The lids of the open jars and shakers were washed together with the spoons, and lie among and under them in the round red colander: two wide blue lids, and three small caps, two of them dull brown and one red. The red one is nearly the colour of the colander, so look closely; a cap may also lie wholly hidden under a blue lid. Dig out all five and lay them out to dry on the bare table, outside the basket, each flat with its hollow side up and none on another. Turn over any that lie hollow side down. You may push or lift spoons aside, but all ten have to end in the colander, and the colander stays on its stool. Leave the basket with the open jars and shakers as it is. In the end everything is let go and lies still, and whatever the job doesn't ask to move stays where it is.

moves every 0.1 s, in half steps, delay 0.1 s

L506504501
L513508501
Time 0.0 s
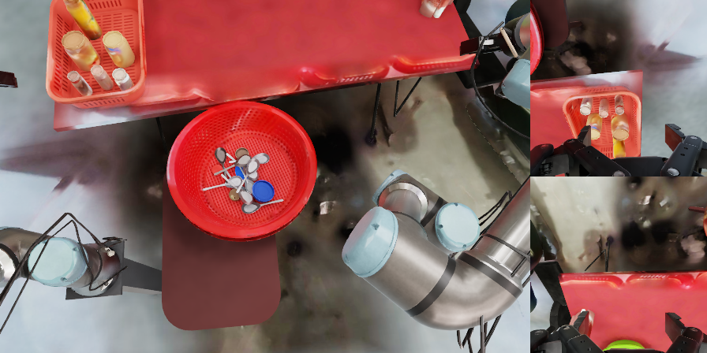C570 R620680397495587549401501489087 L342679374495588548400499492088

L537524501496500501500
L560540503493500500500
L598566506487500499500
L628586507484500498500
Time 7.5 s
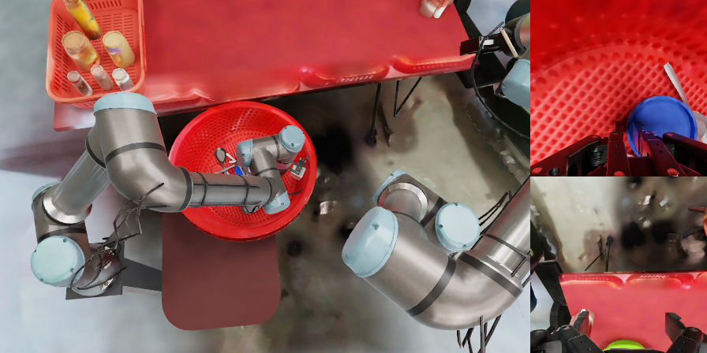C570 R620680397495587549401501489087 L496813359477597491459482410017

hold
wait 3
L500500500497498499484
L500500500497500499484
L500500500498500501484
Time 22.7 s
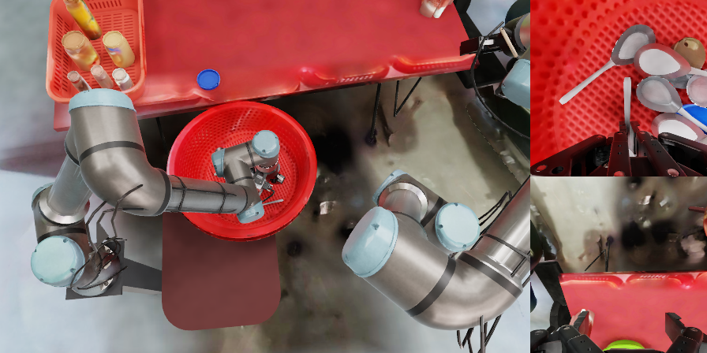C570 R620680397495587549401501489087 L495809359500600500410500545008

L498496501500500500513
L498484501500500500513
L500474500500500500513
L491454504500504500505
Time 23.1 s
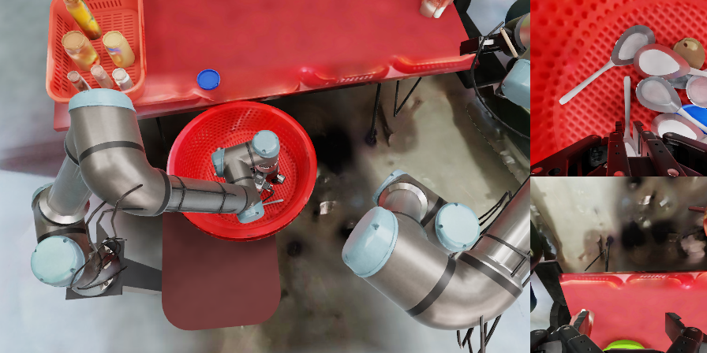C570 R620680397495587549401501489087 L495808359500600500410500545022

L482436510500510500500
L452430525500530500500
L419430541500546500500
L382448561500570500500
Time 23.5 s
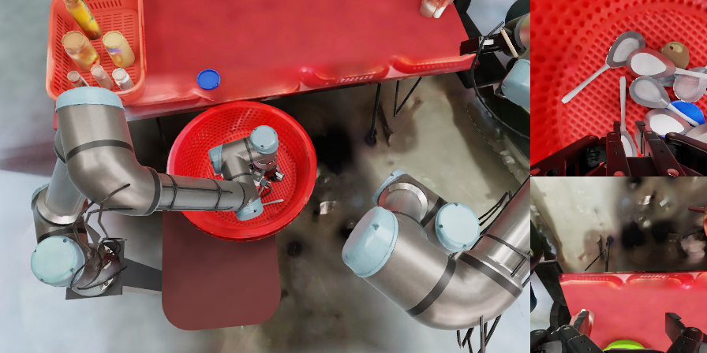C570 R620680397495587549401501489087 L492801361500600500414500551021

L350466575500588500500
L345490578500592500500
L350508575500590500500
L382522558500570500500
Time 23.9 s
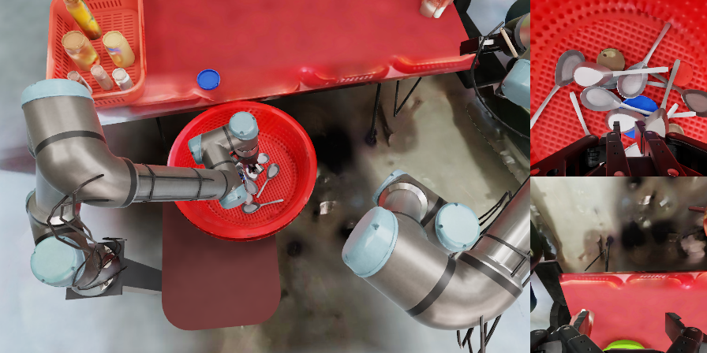C570 R620680397495587549401501489087 L475798370500600500437500577021

L413528542500552500500
L445524525500532500500
L469516514500518500500
L481512508500508500500
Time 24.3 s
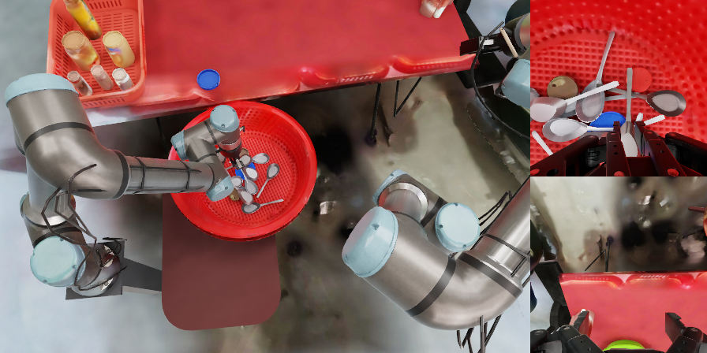C570 R620680397495587549401501489087 L466800374500600500454500589021

L491508504
L494504502
L496504501
L496502501
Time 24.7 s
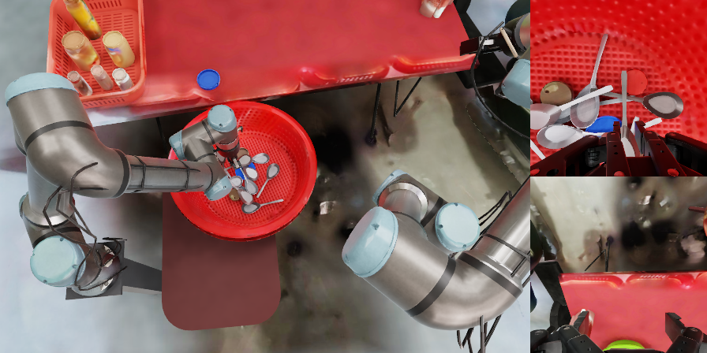C570 R620680397495587549401501489087 L465801375500600500455500589021

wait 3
L493508497
L488512493
L484518491
L480520489
L480522489
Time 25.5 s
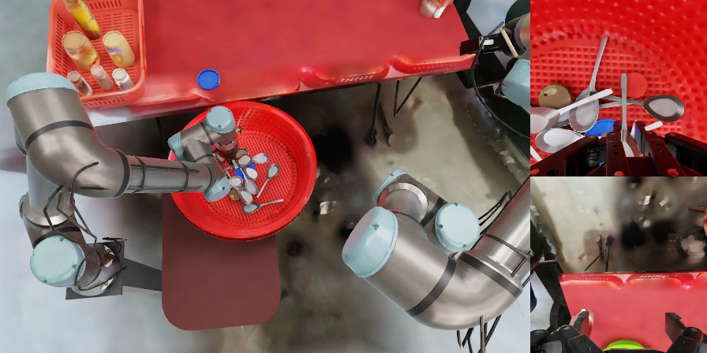C570 R620680397495587549401501489087 L463803374500600500455500589021

L478522489
L484518491
L488522493
L492524496
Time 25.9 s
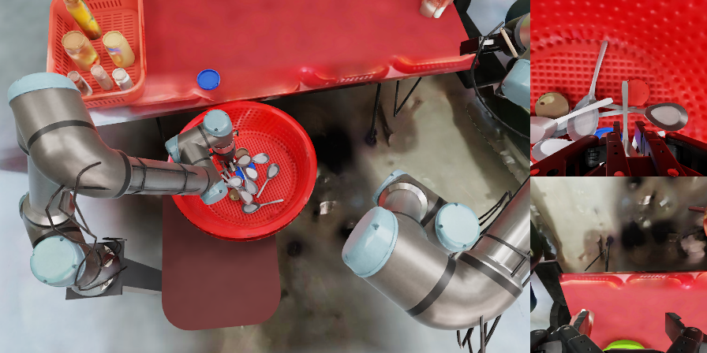C570 R620680397495587549401501489087 L461805373500600500455500589021

L496528498
L497530499
L499532498
L500526500
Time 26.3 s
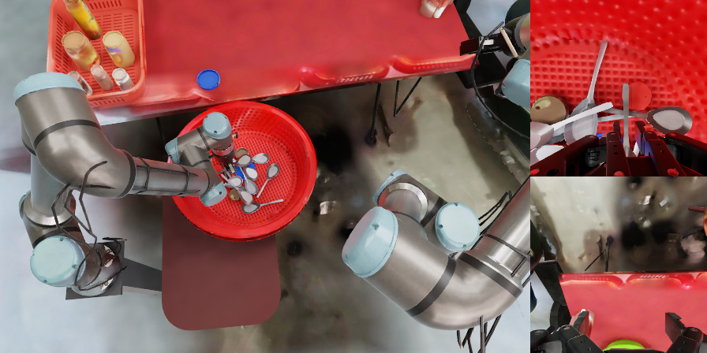C570 R620680397495587549401501489087 L461808373500600500455500589021

L500518500
L500512500
L500506500
hold
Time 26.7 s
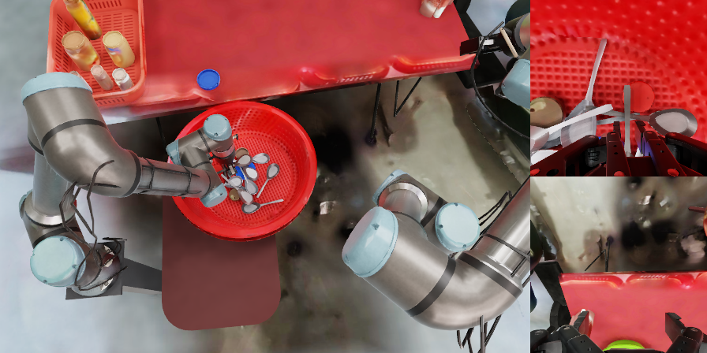C570 R620680397495587549401501489087 L461810373500600500455500589021

hold
hold
hold
L500500500500498500479
L500500500500498500479
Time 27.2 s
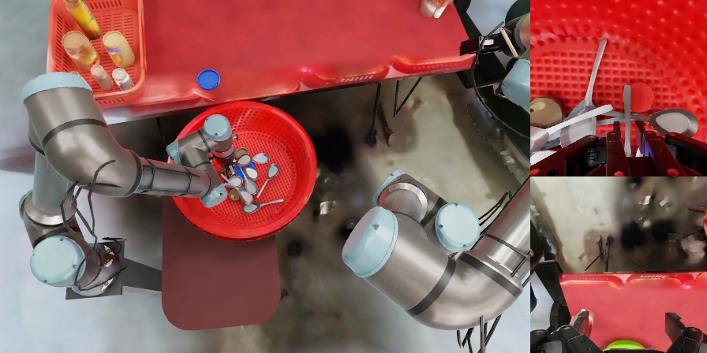C570 R620680397495587549401501489087 L461810373500600500455500589021

L500500500500500500479
hold
L500494500500500500492
L500490500500500500492
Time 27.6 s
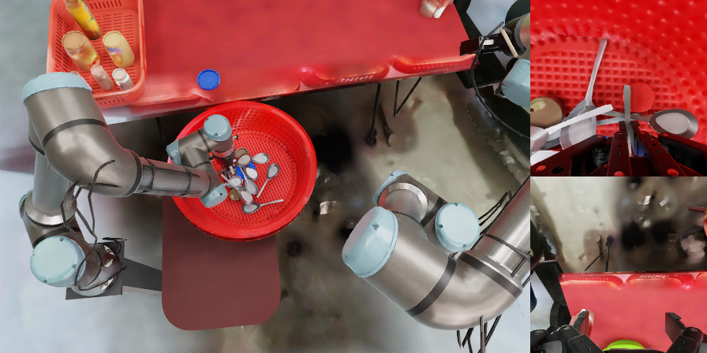C570 R620680397495587549401501489087 L461811373500600500455500589008

L502474499500500500492
L503456498
L523446487500496500492
L542438476500494500492
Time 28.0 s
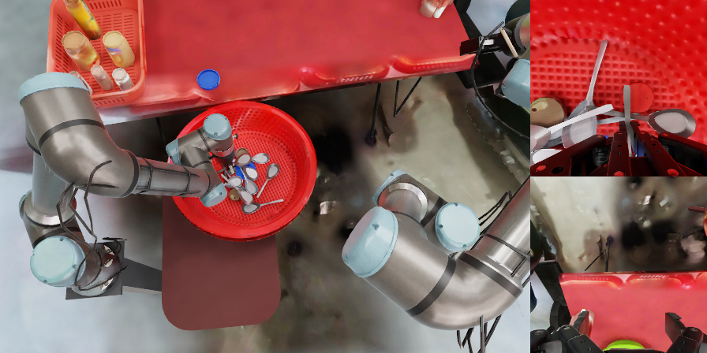C570 R620680397495587549401501489087 L461808372500600500455500589008

L579448456500488500492
L609460440500484500492
L637474424500480500492
L653484413500476500492
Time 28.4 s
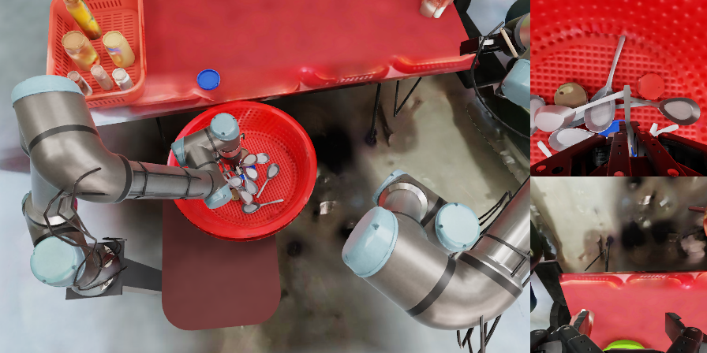C570 R620680397495587549401501489087 L470802367500600500450500587008

L658494409500476500492
L657502408500476500492
L633516422500480500492
L610528435500484500492
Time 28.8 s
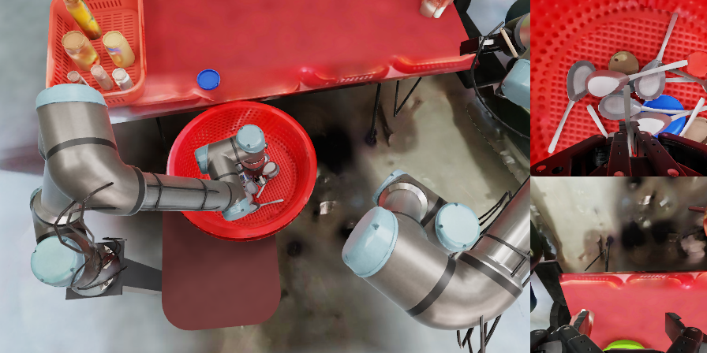C570 R620680397495587549401501489087 L489801357500600500442500581008

L573544455500490500492
L547554470500494500492
L526552482
L513548491
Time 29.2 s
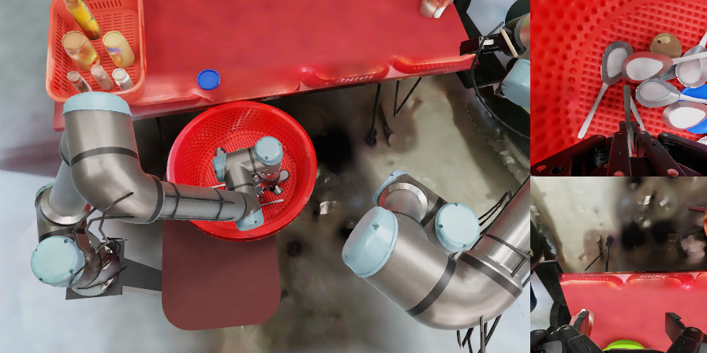C570 R620680397495587549401501489087 L497807352500600500438500579008

L507534496
L503520498
L503510498
L503504498
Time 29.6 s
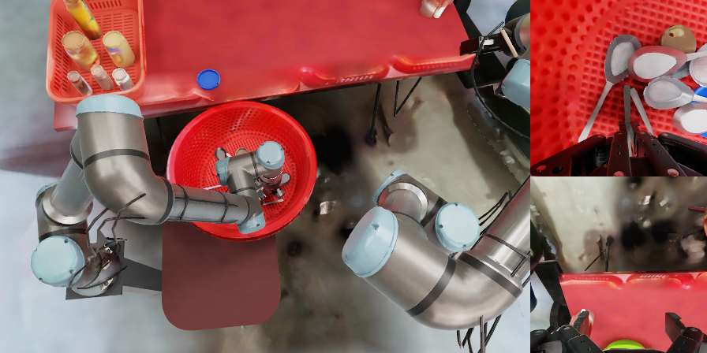C570 R620680397495587549401501489087 L498811351500600500438500579008

hold
hold
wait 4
L498500501500500500540
L498498501500500500540
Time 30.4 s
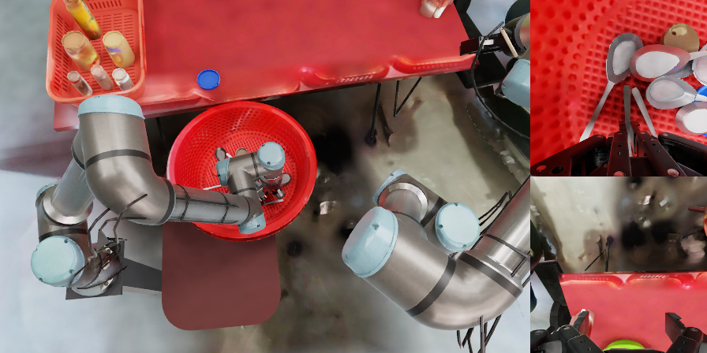C570 R620680397495587549401501489087 L498811351500600500438500579008

L498488501500500500540
L498478501500500500540
L489460505500502500532
L481442511500506500516
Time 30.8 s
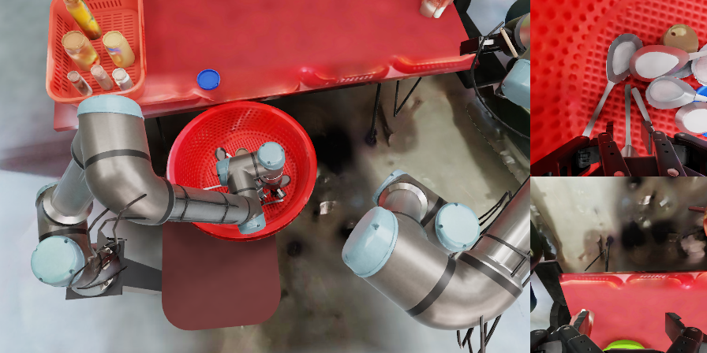C570 R620680397495587549401501489087 L498810351500600500438500579048

L449438525500516500500
L419440538499524498500
L377454557501538497500
L343470571499548496500
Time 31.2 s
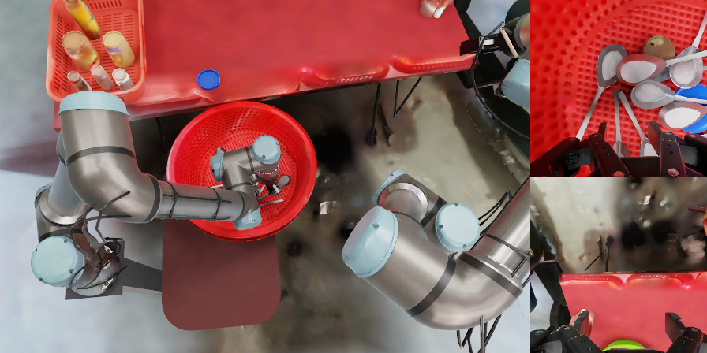C570 R620680397495587549401501489087 L492803354500600500444500583053

L319486582499556496500
L303498588499562496500
L314508583499560496500
L327514576499556496500
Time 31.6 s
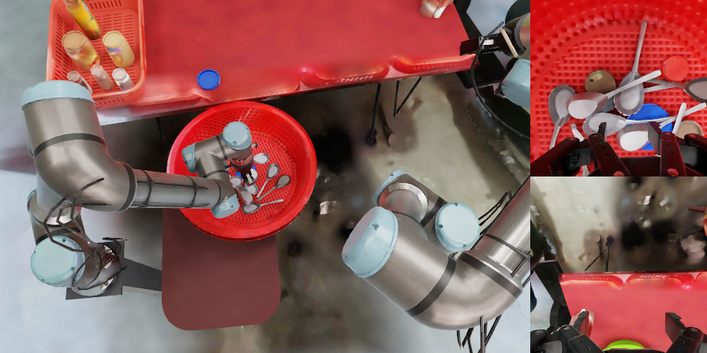C570 R620680397495587549401501489087 L470801364501600499465501594053

L366520559499544496500
L398522545499532496500
L434516528499520498500
L461512517499512498500
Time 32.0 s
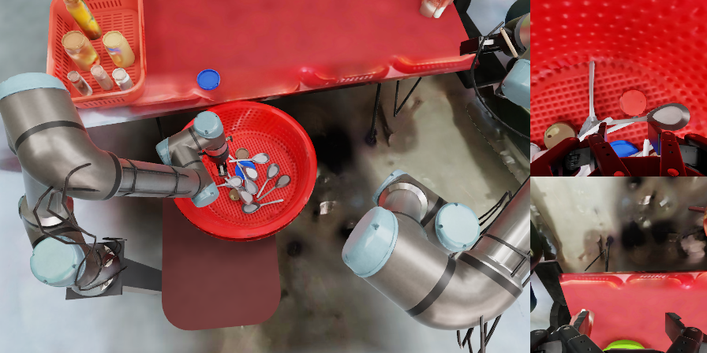C570 R620680397495587549401501489087 L455804371503600499482502598053

L478508507
L488504503
L493502500
L497502499
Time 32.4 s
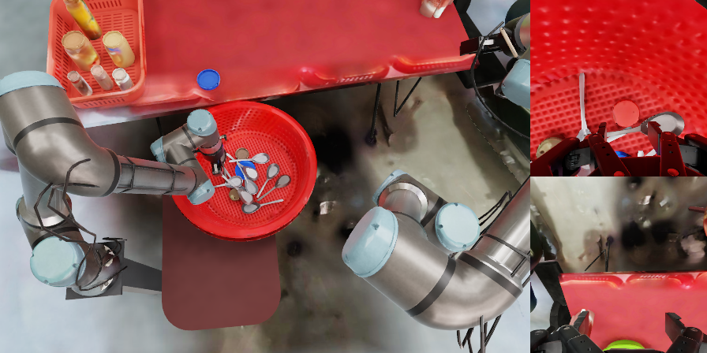C570 R620680397495587549401501489087 L453804372503600498485502599053

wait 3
L494508499499498506500
L489514498498494511500
L486520497497492514500
L483524497497492517500
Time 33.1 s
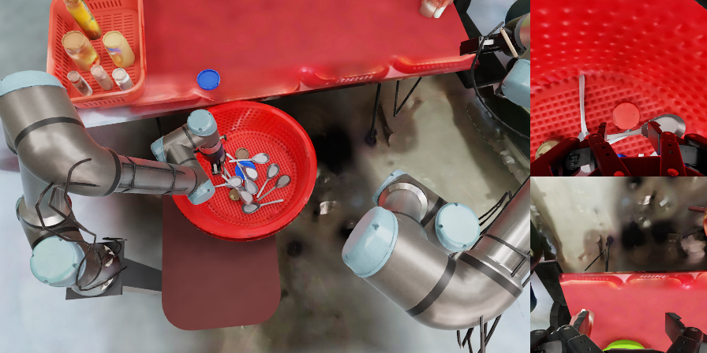C570 R620680397495587549401501489087 L452806372501600498483502599053

L483526497496492519500
L486528497497494514500
L490530500498496511500
L493530500499498506500
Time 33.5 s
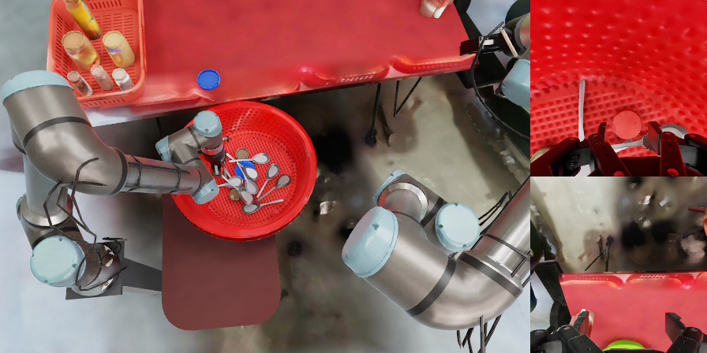C570 R620680397495587549401501489087 L450809372494600496480503598053

L494532499
L497532499
L497528499
L497520499
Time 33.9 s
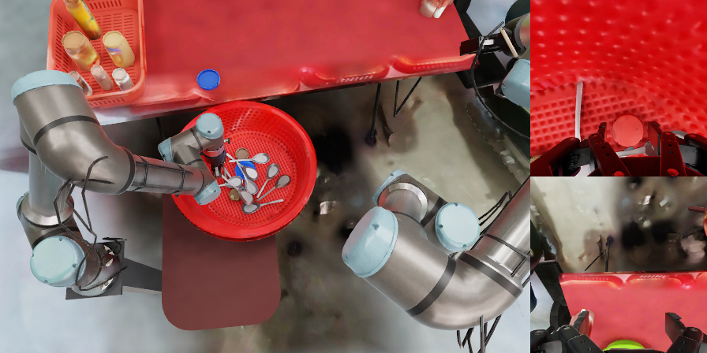C570 R620680397495587549401501489087 L450813372493600496480503598053

L497514499
L497508499
L498504501
hold
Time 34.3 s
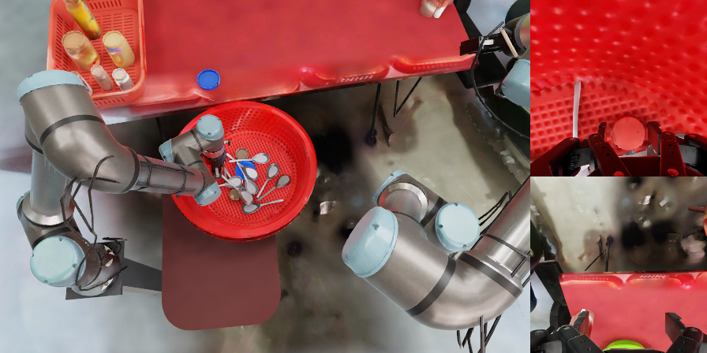C570 R620680397495587549401501489087 L449814372493600496480503598053

hold
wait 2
L500500500501500502460
R499500503 L500500500501500502460
R497502521503492498500 L500500500500500500460
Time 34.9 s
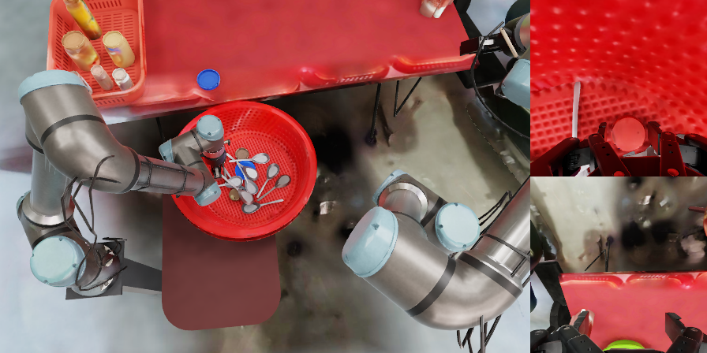C570 R620680397495587549401501489087 L449814372493600496480502598053

R494504538507484496500
R482508580515466490500 L502498499500500500460
R472514616522452485500 L502496499500500500460
R450522655531434479500 L502482499500498500460
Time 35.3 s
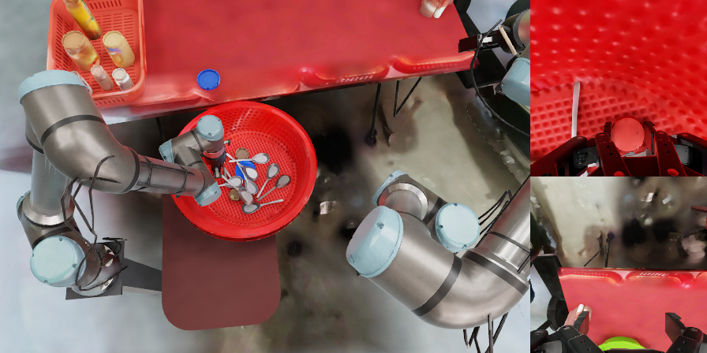C570 R619680403494585552402504481087 L449814372493600496480502598041

R431530680538422474500 L502468499
R405538691544414472500 L508440504500490500490
R381546692546408471500 L513416508502484499490
R356554680550408471500 L529394521503458498490
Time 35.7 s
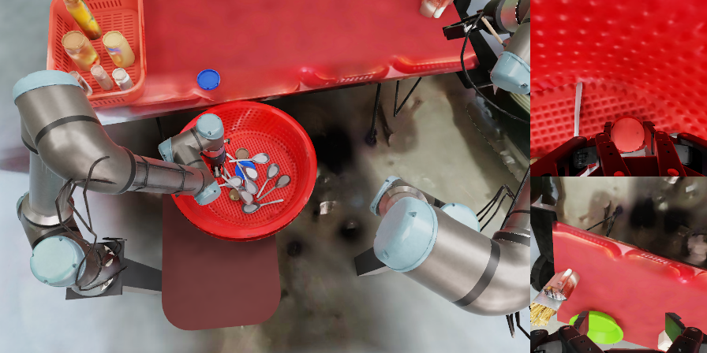C570 R611683424484577561414520452087 L449810372493600496478502597041

R337560666550406471500 L544378533503436498490
R317566644553408471500 L566374552505400497490
R303572622554410473500 L585376565508374497490
R289576595557412473500 L601380577508352497490
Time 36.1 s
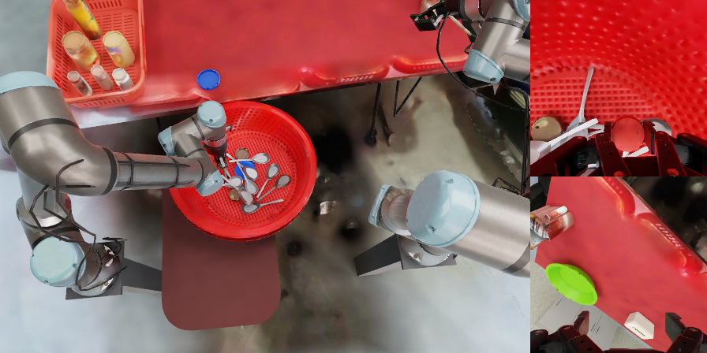C570 R592690444467567567441541430087 L455796377495600496450501587041

R280580575557414473500 L608384584509338496490
R274582545558416475500 L607392582509340496490
R269584524557418478500 L603400580509344496490
R270586497559420480500 L587420567508370497490
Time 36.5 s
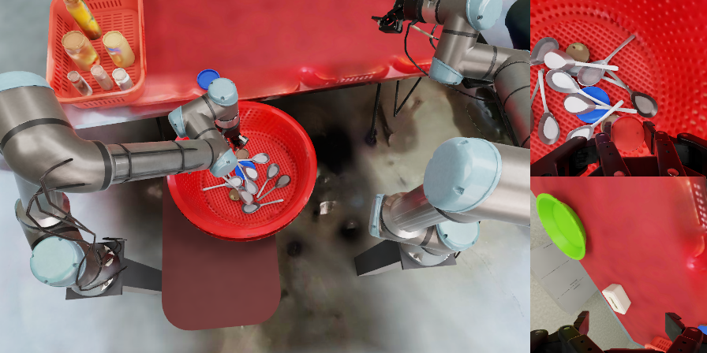C570 R566699453450555567473563427087 L468783386498600498407499538041

R270586475558422482500 L572434555506392498490
R274588453558426482500 L547456538503426498490
R278588433559428484500 L529472524502454499490
R295584419556434486500 L516484513502476499490
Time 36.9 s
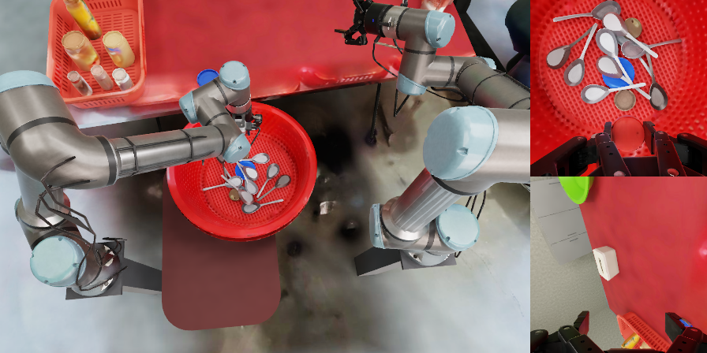C570 R539709451433544560500580441087 L476776393500600500400500497041

R311578411553438488500 L507492507500488500490
R346566416545448491500 L504496502
R375554423537458494500
R417538445525472498500
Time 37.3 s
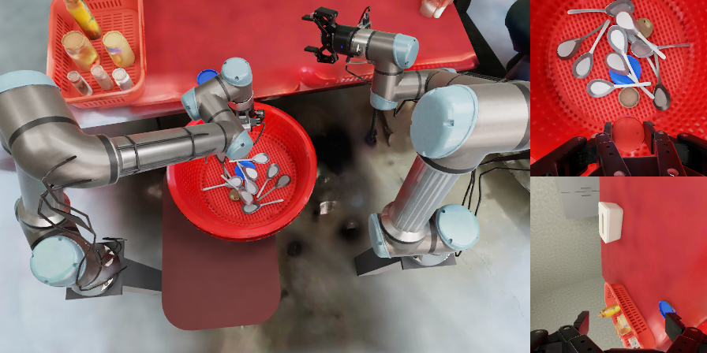C570 R517718441421536550516591461087 L477775393500600500400500492041

R446524464516482499500
R471514479509490499500
R485508488504496499500
R494506495
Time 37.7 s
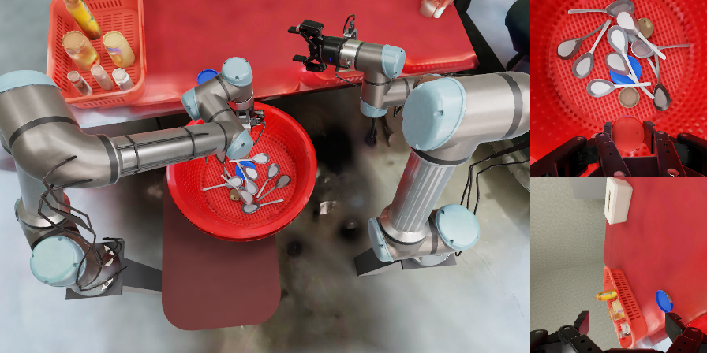C570 R511721437418533547519593468087 L477775393500600500400500491041

R496504498
R499504498
hold
hold
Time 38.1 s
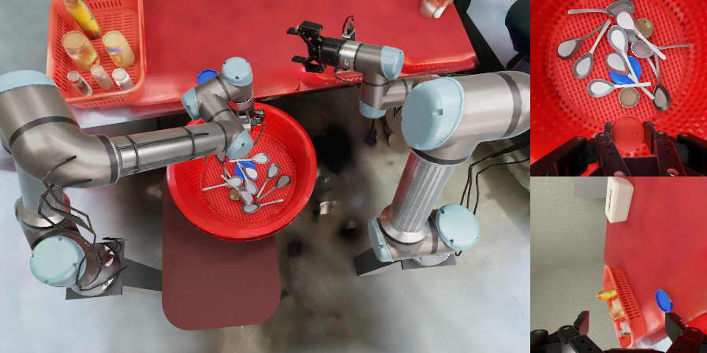C570 R511721437418533547519593469087 L477775393500600500400500491041

hold
R499502498500500500469 L499496498498498497490
R499502498500500500469 L501490497497496492490
R495500496501498502469 L503468491487488477490
R491496494504496502490 L505446482480480463490
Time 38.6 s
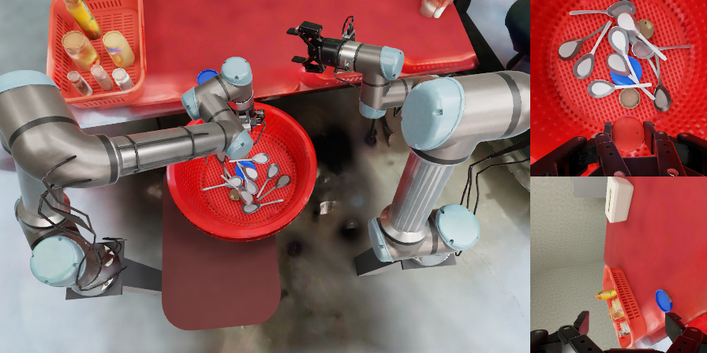C570 R511721436418533547519593469075 L477774393502600498400501491041

R476488475514490507481 L510410472466466439490
R462480458526486509495 L511382463456456421490
R442470426542476515500 L514356457448448405490
R428466397555470521500 L515338454441442395490
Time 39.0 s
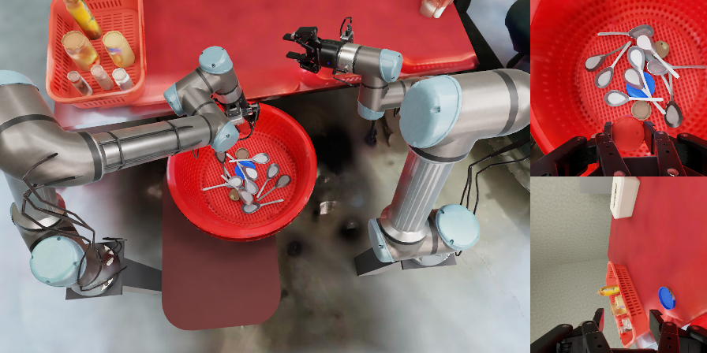C570 R508719433415527546518596476056 L479764389528595486406524474041

R421468365563464525500 L513334452440442393490
R419474342568460526500 L512334453440444393490
R427488325570458525500 L508344456445448402490
R435500312569458523500 L504356459448452409490
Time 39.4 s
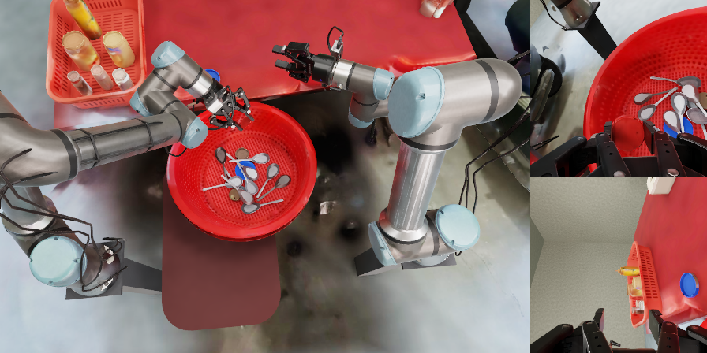C570 R498715418407507537509599505056 L482745384570568479434551444041

R446516307567458520500 L499372460455458419490
R456528303566460518500 L497384461457462426490
R465536313559464516500 L497398463462468434490
R475542324555466513500 L497408468466470439490
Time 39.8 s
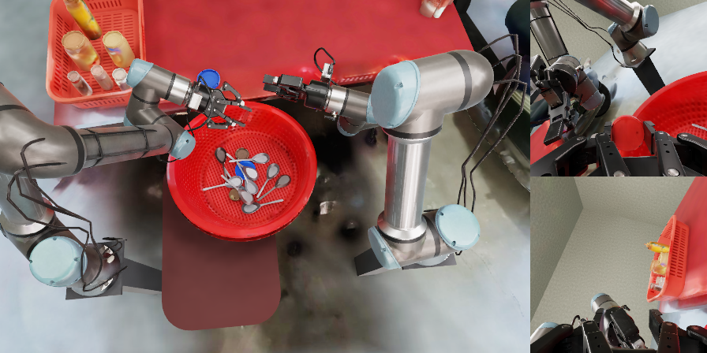C570 R492717395403491520498595532056 L483730381592536484465556425041

R483540354546472510500 L498426472471476450490
R488538380537478509500 L499440477477480460490
R493528418525486505500 L499460484484486472490
R495518450517490503500 L499476491489492483490
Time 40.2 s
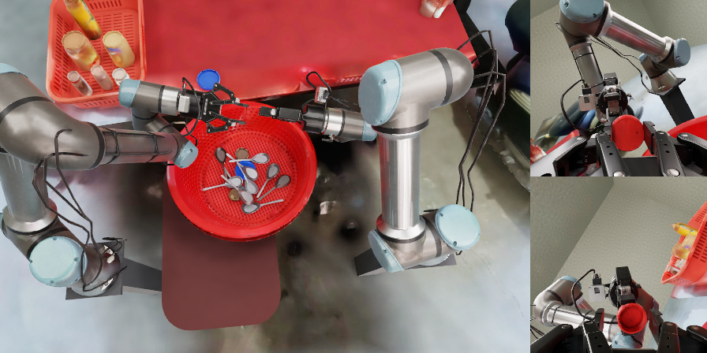C570 R490721378402484507489587548056 L482721378598516491484552416041

R496510473508494502500 L499488496494496492490
R498504487 L499494498
R498502494
hold
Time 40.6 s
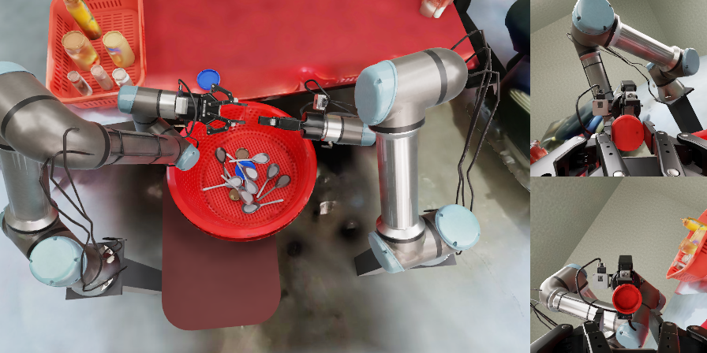C570 R489723374402483504488585551056 L482719377599512492487550414041

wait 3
R497500502
R493498504501498497500
R483494511501492494500
R474490518503488491500
R466486521504486488500
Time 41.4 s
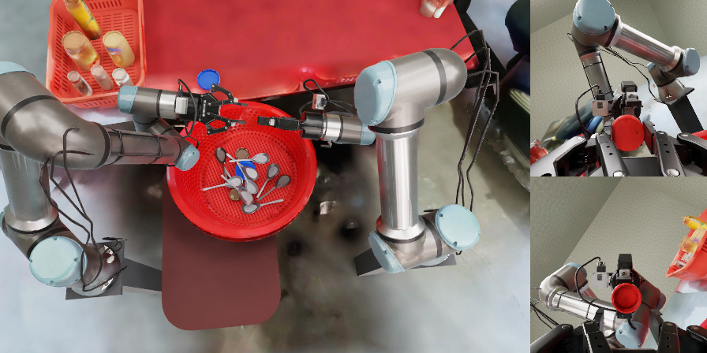C570 R488723375401485502488585551056 L482719377599512492487550414041

R459484521504484488500
R458486516503488491500
R459488511503492493500
R465490505502496496500
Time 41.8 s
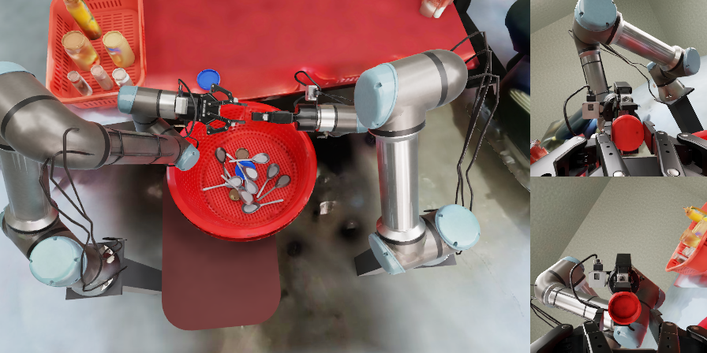C570 R483721377401489496489585551056 L482719377599512492487550414041

R472492502
R481494501
R488494501
R493496500
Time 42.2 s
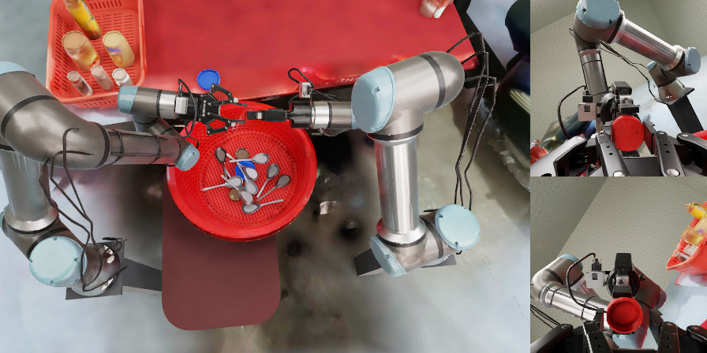C570 R480721378401490495489585551056 L482719377599512492487550414041

R497496499
hold
hold
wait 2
R501498502500500500460
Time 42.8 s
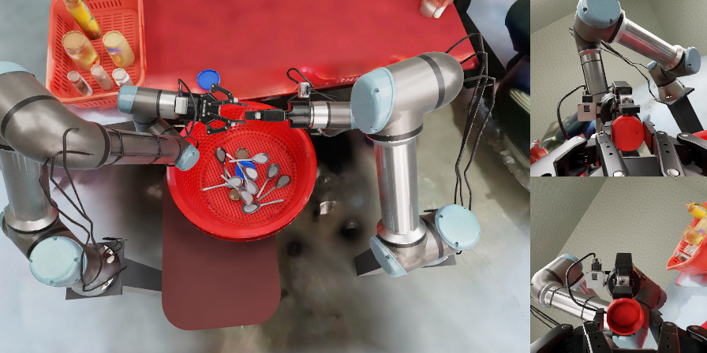C570 R480721377401490495489585552056 L482719377599512492487550414041

R501498502500500500460
R500498500500500500460
hold
R500500500500500500460
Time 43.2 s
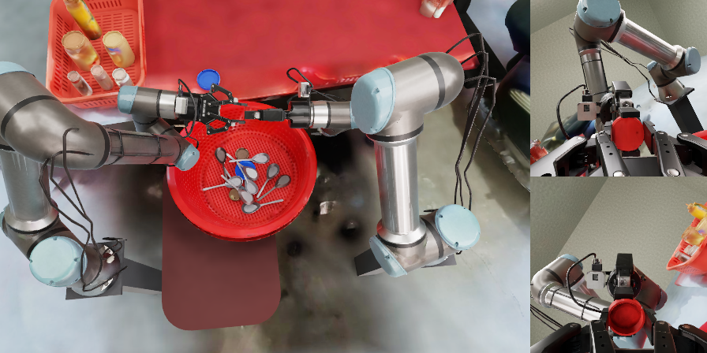C570 R480720377401490495489585552042 L482719377599512492487550414041

R501500502500500500460
R501500502500500500460
R501500502500500500460
L500500500500500500514
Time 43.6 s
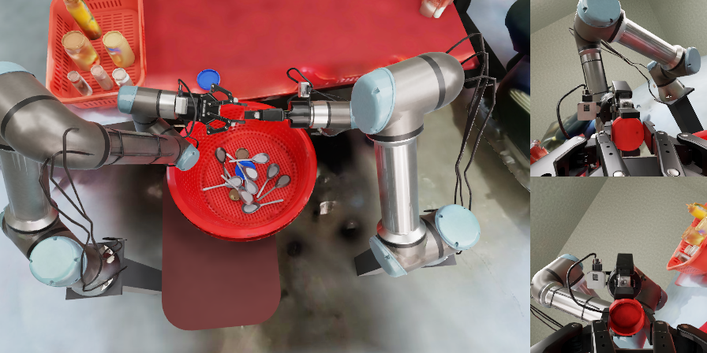C570 R480720377401490495489585552042 L482719377599512492487550414041

L500500500500500500514
L497500499500500500514
R504500502 L496500501500498500514
R517502503 L481500501500496500511
